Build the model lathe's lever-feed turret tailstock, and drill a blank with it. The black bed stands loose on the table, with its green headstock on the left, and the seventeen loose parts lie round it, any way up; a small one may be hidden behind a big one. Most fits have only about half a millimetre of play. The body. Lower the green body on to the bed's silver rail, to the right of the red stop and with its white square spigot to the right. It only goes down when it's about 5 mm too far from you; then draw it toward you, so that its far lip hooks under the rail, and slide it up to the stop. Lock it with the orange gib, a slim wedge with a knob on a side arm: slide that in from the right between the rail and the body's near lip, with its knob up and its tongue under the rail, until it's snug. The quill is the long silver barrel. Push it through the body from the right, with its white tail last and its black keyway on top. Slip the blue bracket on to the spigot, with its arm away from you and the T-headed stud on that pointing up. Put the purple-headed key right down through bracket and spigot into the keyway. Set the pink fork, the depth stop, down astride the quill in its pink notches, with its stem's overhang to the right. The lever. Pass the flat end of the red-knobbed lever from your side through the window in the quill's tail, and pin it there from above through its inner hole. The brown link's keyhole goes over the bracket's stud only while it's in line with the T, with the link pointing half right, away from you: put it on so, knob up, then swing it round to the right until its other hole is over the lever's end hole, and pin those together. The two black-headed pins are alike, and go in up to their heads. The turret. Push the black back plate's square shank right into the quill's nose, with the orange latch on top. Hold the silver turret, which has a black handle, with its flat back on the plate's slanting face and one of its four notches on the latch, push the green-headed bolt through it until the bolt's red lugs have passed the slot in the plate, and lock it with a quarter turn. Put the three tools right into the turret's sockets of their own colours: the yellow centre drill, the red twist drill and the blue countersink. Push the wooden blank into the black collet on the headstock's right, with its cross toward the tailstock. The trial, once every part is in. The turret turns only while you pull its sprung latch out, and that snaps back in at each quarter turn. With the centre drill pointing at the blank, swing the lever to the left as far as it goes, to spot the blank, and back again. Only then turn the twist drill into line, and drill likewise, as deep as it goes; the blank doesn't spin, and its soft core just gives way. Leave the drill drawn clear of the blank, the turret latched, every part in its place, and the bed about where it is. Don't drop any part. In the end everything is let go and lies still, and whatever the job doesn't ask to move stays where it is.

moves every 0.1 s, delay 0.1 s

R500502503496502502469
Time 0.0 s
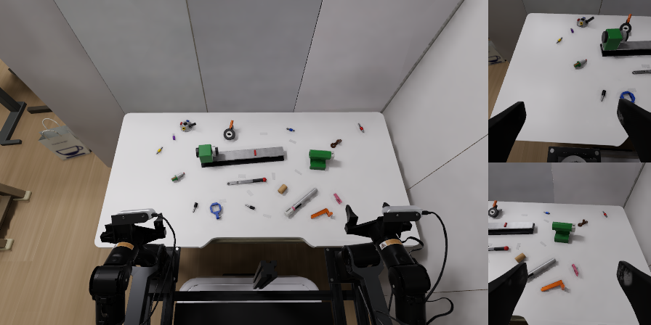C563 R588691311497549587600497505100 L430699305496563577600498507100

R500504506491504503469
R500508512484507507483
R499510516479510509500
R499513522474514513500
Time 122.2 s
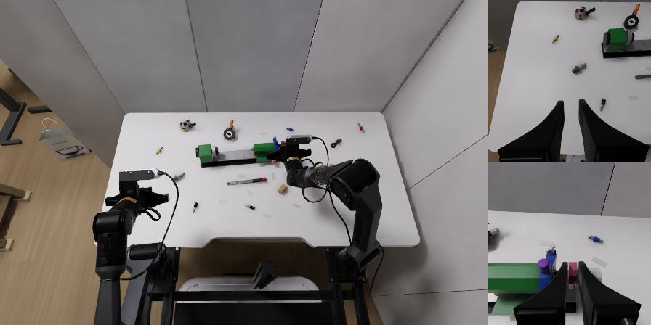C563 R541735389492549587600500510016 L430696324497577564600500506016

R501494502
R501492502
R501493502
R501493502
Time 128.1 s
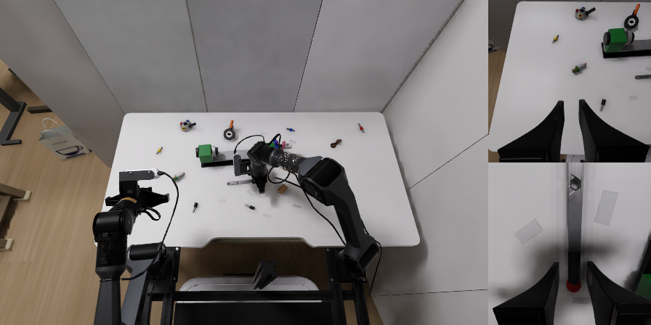C563 R517757358505600501489500599030 L430696324496577564600500506016

R501502500
hold
hold
hold
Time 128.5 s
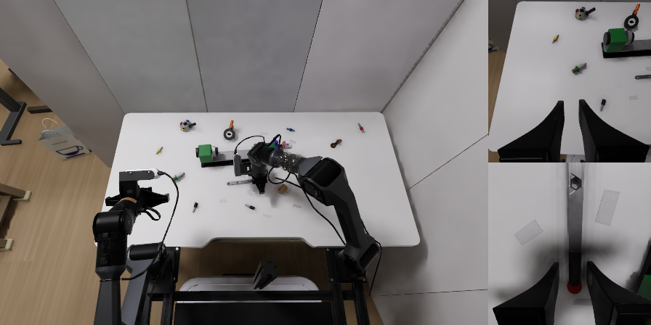C563 R517757358504600501489500599030 L430696324496577564600500506016

R501500501500500500470
R501500500500500500470
R500500500500500500486
R500500500500500500488
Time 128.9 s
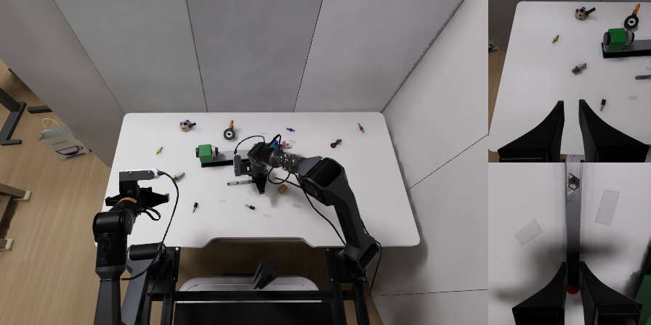C563 R517757358504600501489500599012 L430696324496577564600500506016

R500500500500500500488
R500500500500500500488
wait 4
R500492500
R500483500
R502468500
R502454500501502501490
R515458499500515501490
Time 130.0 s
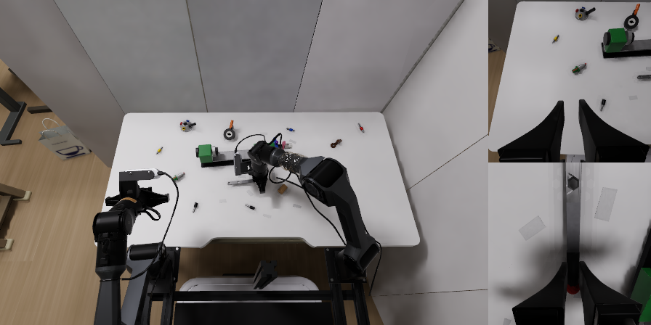C563 R517753358505600501490500599012 L430696324496577564600500506016

R527468496500527502490
R538481494499535501490
R541490492498538501490
R539493492499539502490
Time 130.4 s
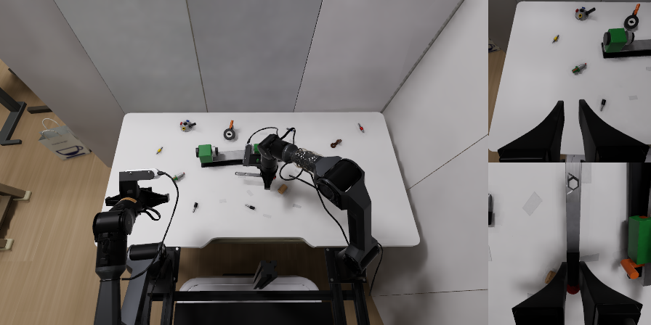C563 R525744357505600501511499599012 L430696324496577564600500506016

R537494493500539503490
R535494495501539503490
R534495496502539503490
R534495496502539503490
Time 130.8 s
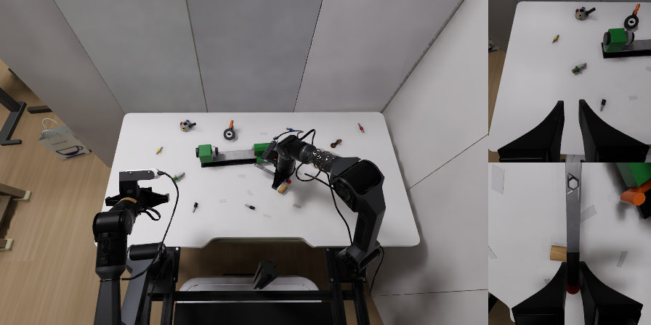C563 R539743354505600497552500585013 L430696324496577564600500506016

R533496496502539504490
R529496498502535504490
R525496499502531503490
R518496501502525503490
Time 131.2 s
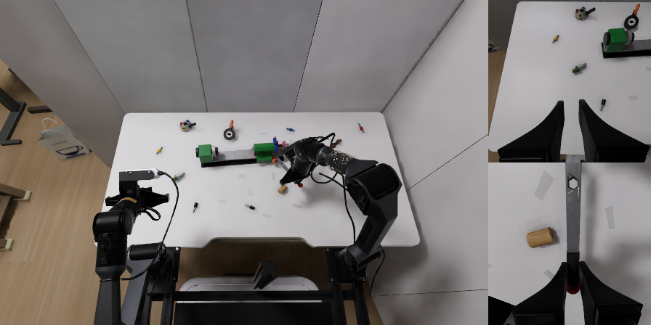C563 R552743351503600497585499553013 L430696324496577564600500506016

R514496501502520502490
R507496506502514502490
R503496509502510502490
R500496509502506502490
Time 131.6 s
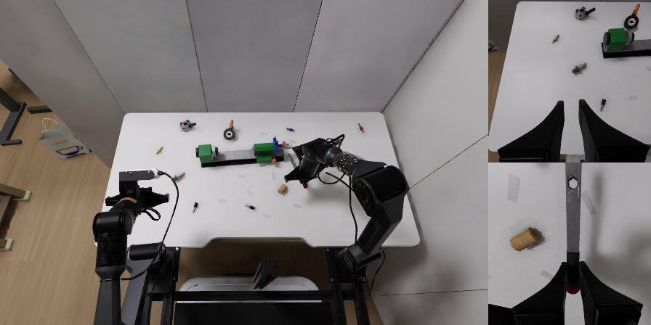C563 R557743351502600498594499534013 L430696324496577564600500506016

R498496508502503502490
R497496506
R497496505
R497496505
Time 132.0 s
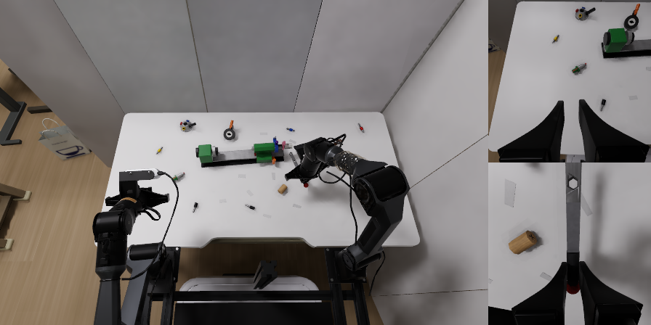C563 R558742352501600498595499532013 L430696324496577564600500506016

R497496505
R498497504
R499498502
hold
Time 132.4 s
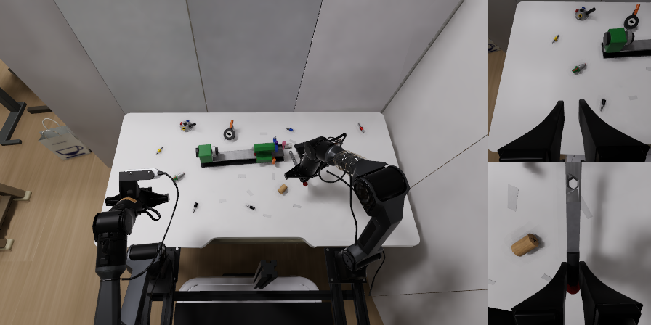C563 R557742353500600499595500531013 L430696324496577564600500506016

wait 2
R498499501501501499490
R497499501
R496499502501503499490
R495499501501502498490
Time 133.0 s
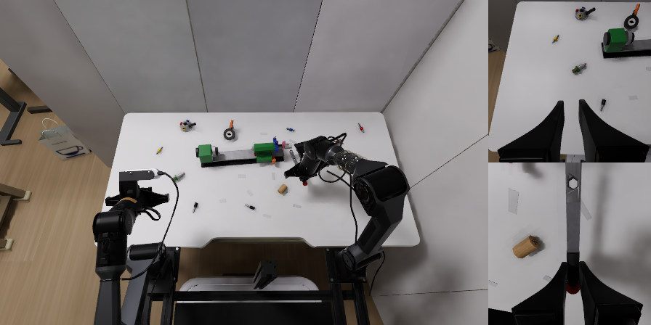C563 R557741354500600500596500528013 L430696324496577564600500506016

R496500502
R497501501
R499502501
R499502500
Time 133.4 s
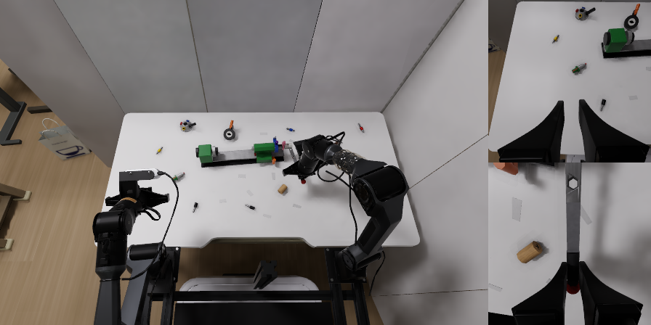C563 R556741355500600502597500526013 L430696324496577564600500506016

R499502499
R499502499
R499502499
R499502499
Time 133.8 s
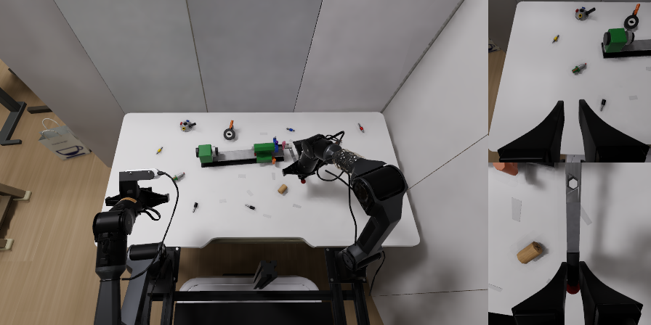C563 R556741356500600501597500526013 L430696324496577564600500506016

R499502499
R499502499
R500502499
hold
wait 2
